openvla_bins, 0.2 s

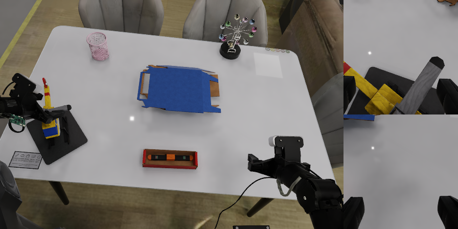R 277 129 673, -8 -14 99, 100 3 8, 74. L -399 -31 750, 32 -9 94, 81 54 -23, 85. Camera 814, 9 -51 -86

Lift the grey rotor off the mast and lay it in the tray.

128 128 128 128 128 128 212 128 128 128 128 128 128 243
